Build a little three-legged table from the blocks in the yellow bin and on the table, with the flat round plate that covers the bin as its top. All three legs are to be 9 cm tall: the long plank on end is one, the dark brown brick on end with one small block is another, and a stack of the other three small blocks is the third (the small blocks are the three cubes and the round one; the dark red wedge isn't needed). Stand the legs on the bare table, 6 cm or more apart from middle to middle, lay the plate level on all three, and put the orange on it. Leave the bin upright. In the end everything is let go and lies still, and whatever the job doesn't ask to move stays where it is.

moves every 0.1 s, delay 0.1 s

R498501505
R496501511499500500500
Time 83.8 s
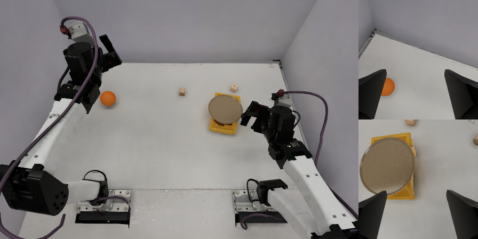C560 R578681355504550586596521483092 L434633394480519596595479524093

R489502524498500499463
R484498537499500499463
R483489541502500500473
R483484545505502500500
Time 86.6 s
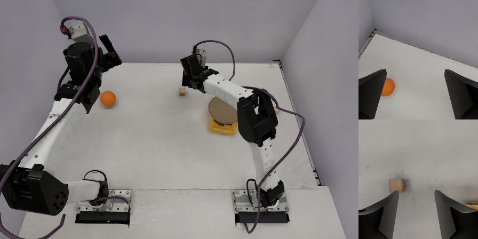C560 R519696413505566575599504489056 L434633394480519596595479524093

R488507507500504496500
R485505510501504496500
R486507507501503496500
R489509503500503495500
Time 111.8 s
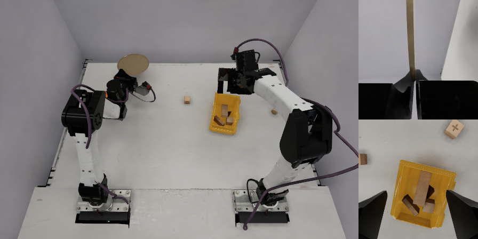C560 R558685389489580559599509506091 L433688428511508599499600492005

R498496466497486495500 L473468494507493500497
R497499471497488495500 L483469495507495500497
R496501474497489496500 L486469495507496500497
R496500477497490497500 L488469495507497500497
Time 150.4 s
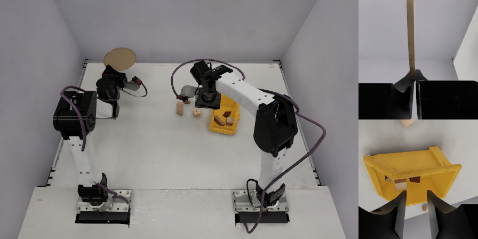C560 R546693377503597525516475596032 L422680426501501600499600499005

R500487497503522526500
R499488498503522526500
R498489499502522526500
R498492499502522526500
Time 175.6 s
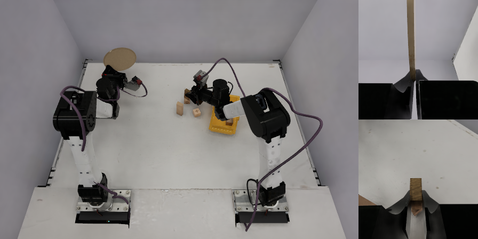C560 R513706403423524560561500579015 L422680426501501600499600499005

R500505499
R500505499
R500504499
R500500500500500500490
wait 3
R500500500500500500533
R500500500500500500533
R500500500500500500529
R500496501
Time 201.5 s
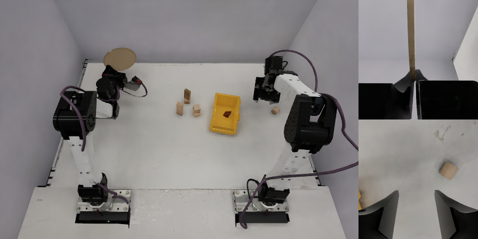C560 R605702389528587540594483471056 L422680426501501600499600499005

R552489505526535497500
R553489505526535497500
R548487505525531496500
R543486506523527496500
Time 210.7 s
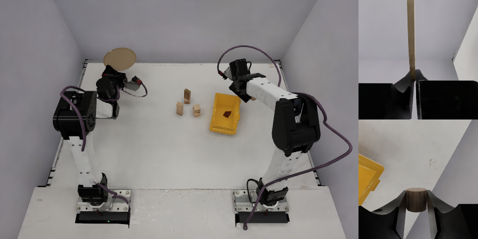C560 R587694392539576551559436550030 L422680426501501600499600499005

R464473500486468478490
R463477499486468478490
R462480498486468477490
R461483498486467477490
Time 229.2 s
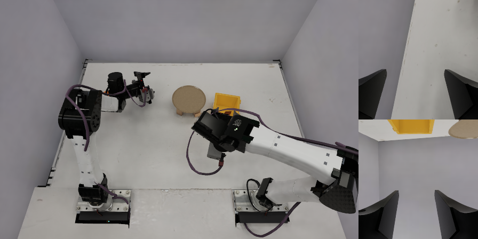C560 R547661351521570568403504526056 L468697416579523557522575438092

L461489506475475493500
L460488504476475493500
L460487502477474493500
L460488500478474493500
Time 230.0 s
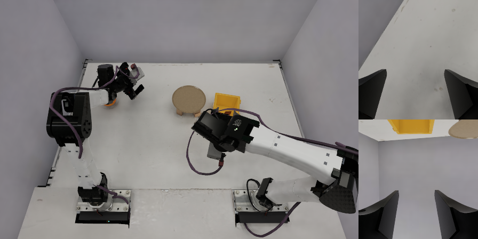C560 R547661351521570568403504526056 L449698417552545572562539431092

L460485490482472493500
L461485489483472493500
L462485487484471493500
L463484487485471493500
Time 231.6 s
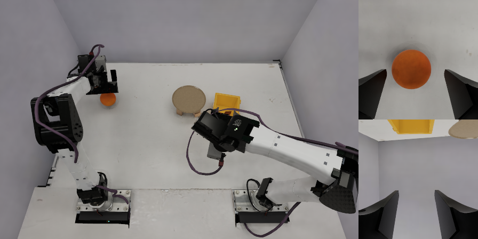C560 R547661351521570568403504526056 L416699403495579561600499509092

L490481496502495502500
L490480497502496502500
L491480498503497502500
L492480499503498502500
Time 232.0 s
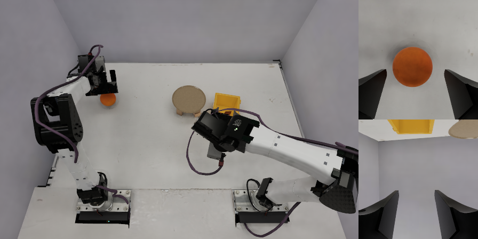C560 R547661351521570568403504526056 L416700403494580560599499512092

L492480499503498502500
L492480499503498502500
L492481500503498502500
L494485500503499502500
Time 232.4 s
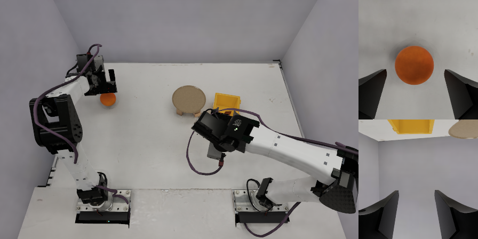C560 R547661351521570568403504526056 L414696402492579561599500513092

L498493500
L500502499
L501506499
L501507499
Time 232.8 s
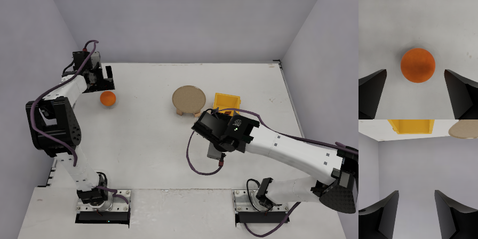C560 R547661351521570568403504526056 L413693403491577563599500514092

L501506499
L501506499
L501506499
L501506499
L501506499
L501506499
L501506499
L501506499
L501505499
L500505499
L500505499
L500503499
L501502499
hold
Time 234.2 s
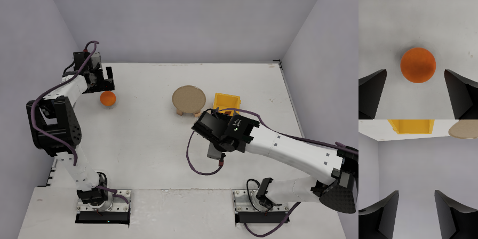C560 R547661351521570568403504526056 L413694403491578562599501514092

hold
L500503500
L501506501
L501515501
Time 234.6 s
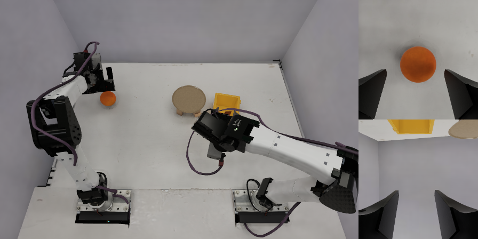C560 R547661351521570568403504526056 L413695402491578562599501514092

L501522503
L501527503
L501527505
L500516507503500500500
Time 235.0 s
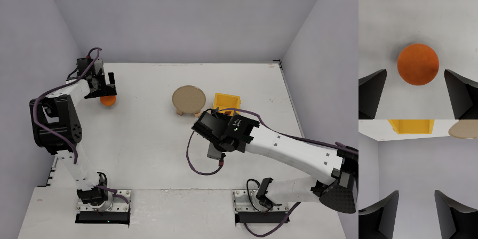C560 R547661351521570568403504526056 L414704400491580559599500514092

L500511509504500501500
L500508509505500501500
L500508508504500501500
L500510506
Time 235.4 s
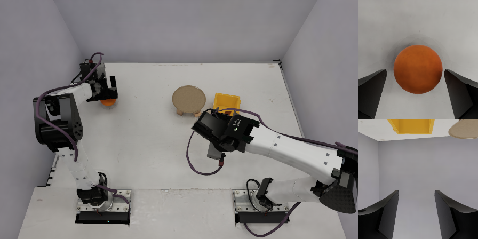C560 R547661351521570568403504526056 L414709401491579560599500514092

L500508506
L500507505
L500506505
L500504505
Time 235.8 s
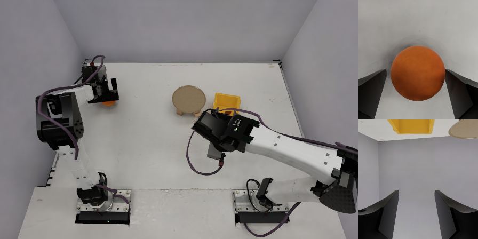C560 R547661351521570568403504526056 L414712401491579561599500514092

L500504505
L500505504
L500503504
L500502504
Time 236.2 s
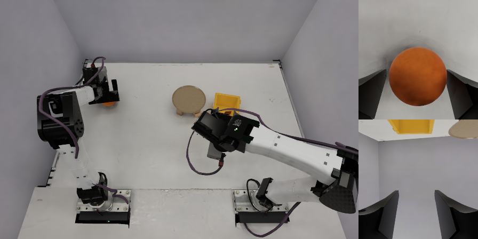C560 R547661351521570568403504526056 L414714401491579561599500514092

L500499504
L500498504
L500498504
L500498503
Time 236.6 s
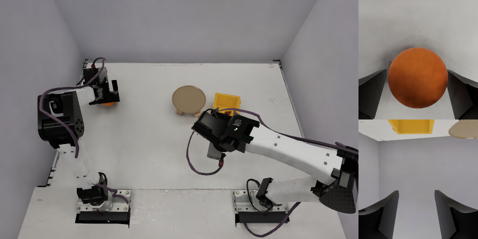C560 R547661351521570568403504526056 L414715402491579561599500514092

L500498503
L501499502
hold
hold
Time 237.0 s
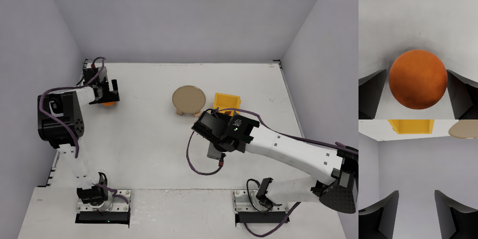C560 R547661351521570568403504526056 L414714402491578562599501514092

hold
L501500500500500500470
L501500500500500499470
L500500500500500499478
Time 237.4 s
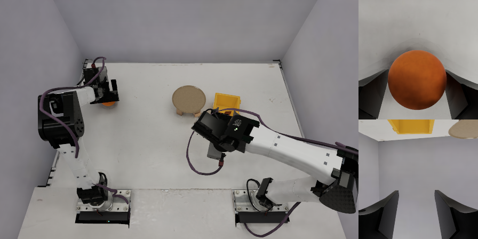C560 R547661351521570568403504526056 L414714402490578562599501514075

L500500500500500499489
L500500500500500499489
L500500500500500499489
L501493500
L503486501
L516474504500503500490
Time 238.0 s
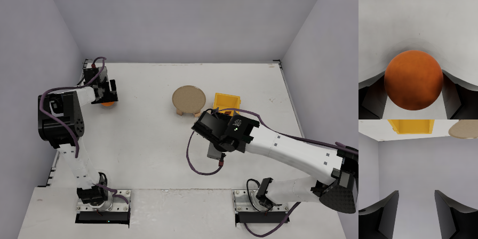C560 R547661351521570568403504526056 L414714402490578562599501514074

L529462508500507500490
L541456512501510500490
L545454514503511500490
L543456511503510500490
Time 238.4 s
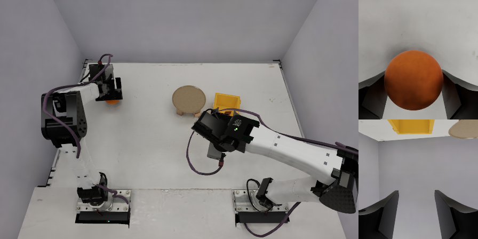C560 R547661351521570568403504526056 L424710405496579561600501505074

L530463506503507500490
L530463506503506499490
L532461506503507499490
L537458508503508499490
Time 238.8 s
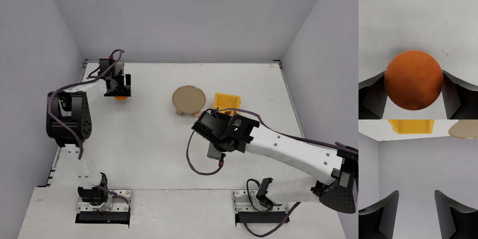C560 R547661351521570568403504526056 L433707406501580560600501498074

L544456508504510499490
L545459505503510499490
L541465501502509499490
L540466499502509499490
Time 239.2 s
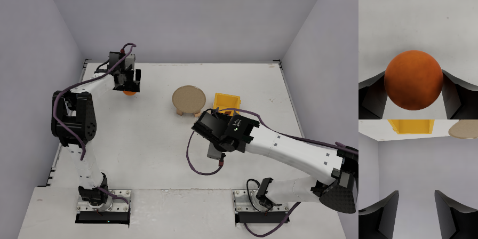C560 R547661351521570568403504526056 L447699408507579561599501487074

L540467498501509499490
L539468498501508499490
L541468497501509499490
L542472495501509500490
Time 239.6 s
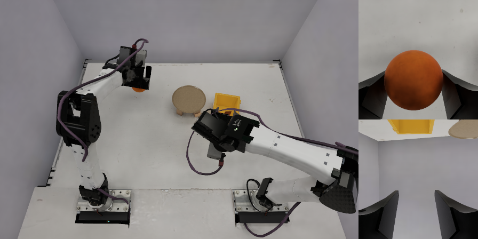C560 R547661351521570568403504526056 L459692408513578561598501478074

L539476493499509500490
L540478492499509500490
L540479491499509500490
L538481490498508500490
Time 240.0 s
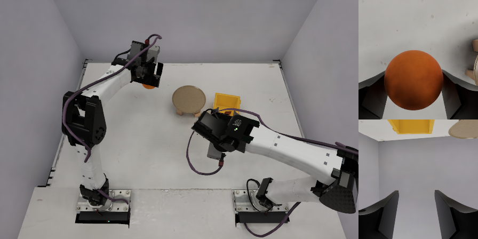C560 R547661351521570568403504526056 L472686407519577561595501468074

L540482488498509500490
L541482487498509500490
L540484486498509500490
L541487484498509500490
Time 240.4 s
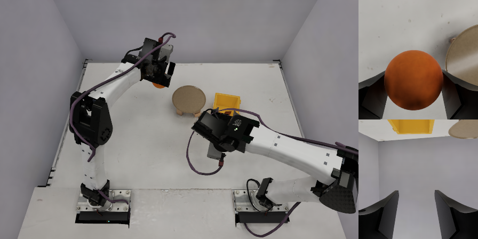C560 R547661351521570568403504526056 L485681404525577558591501459074

L542491482499509500490
L540494482499509500490
L540496481499509500490
L541495482500509500490
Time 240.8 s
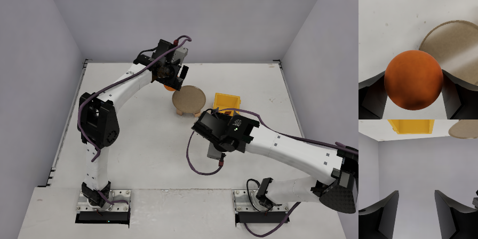C560 R547661351521570568403504526056 L500681398531578554586501449074

L537495483500508499490
L534497484500508499490
L529499486500507499490
L524499490500505499490
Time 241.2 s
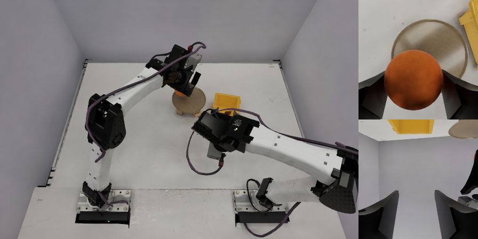C560 R547661351521570568403504526056 L511682393536579551581501441074

L518497493501504499490
L513498497501502498490
L509499500502501498490
L507501502502501498490
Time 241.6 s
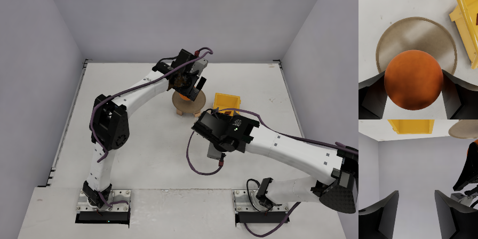C560 R547661351521570568403504526056 L515684390537579549579501439074

L506505501
L505507499
L505509498
L504509499
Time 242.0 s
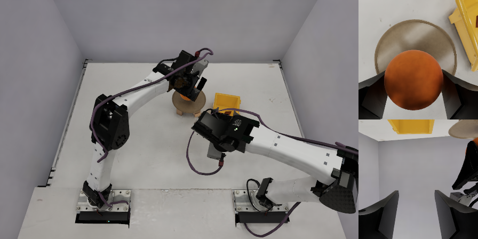C560 R547661351521570568403504526056 L515686391537579549579501438074

L504507500
L503504500
L503501501
L503499500
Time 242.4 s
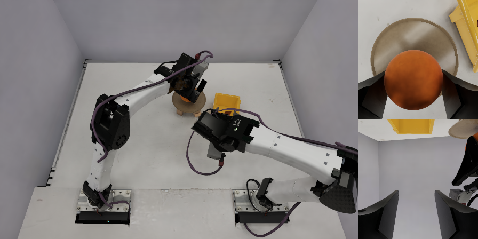C560 R547661351521570568403504526056 L516688391537579549579501438074

L503499500
L502500499
L502500499
hold
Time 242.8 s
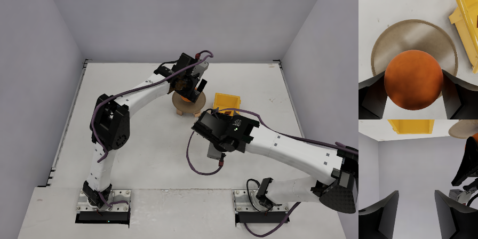C560 R547661351521570568403504526056 L516688391538578550579501438074

hold
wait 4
L499501500
L499503499
L499505499
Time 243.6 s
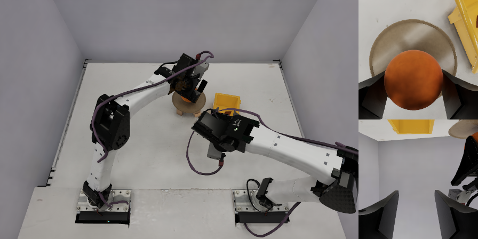C560 R547661351521570568403504526056 L516689390538578549578501438074

L499505499
L500503500
L500503501
L500503501
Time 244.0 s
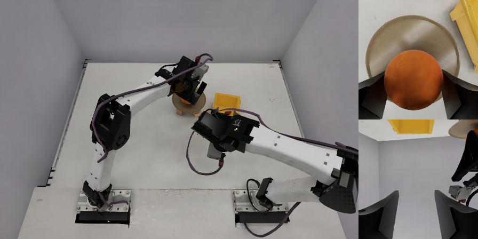C560 R547661351521570568403504526056 L516691390538579549578501438074

L500500500
L500500500
hold
hold
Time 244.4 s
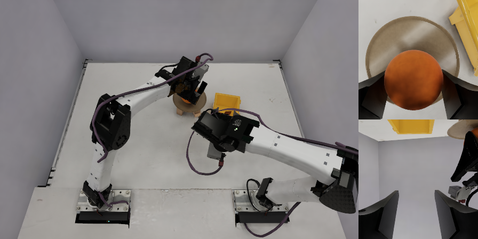C560 R547661351521570568403504526056 L517691391539577550578501438074

hold
L499500499499500501520
L499500499499500501520
L499500499499500500517
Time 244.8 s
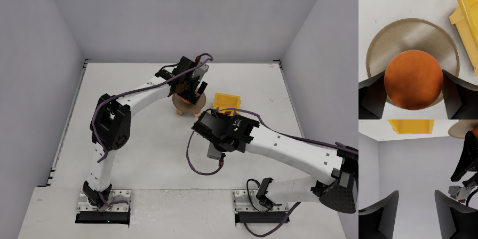C560 R547661351521570568403504526056 L516691391538578550578501438092

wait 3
L500498501
L500495501
L500493501
L499487500
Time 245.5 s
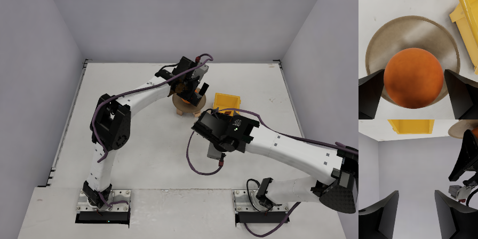C560 R547661351521570568403504526056 L516691390538578550578501438093

L497481498
L496476496
L495471494
L492463490
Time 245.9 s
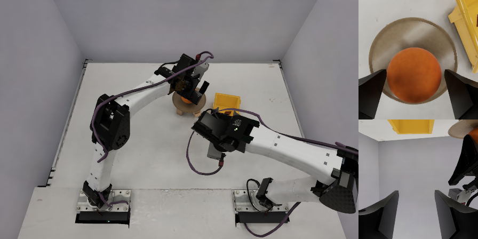C560 R547661351521570568403504526056 L516688390538579549578501438093

L489456486
L484447481
L481437477503500498500
L484439479504500497500
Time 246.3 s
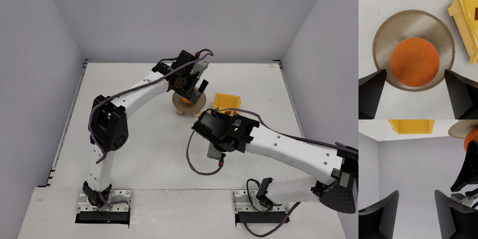C560 R547661351521570568403504526056 L513683387536581547578501438093

L487447483504500497500
L491465488503500498500
L494480491
L495487493
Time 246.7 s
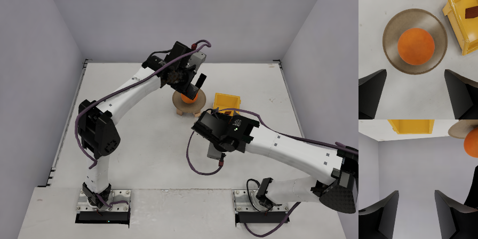C560 R547661351521570568403504526056 L511671384538579549578501438093

L497487494
L498486495
L498486496502500498500
L498487497502500498500
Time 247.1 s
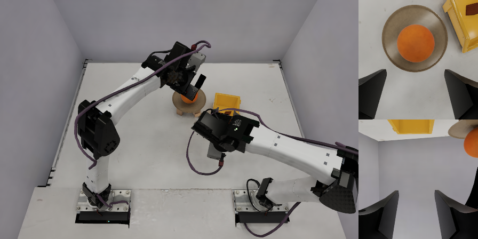C560 R547661351521570568403504526056 L510670383537579548578501438093

L499493498
hold
L500506500
L500508500
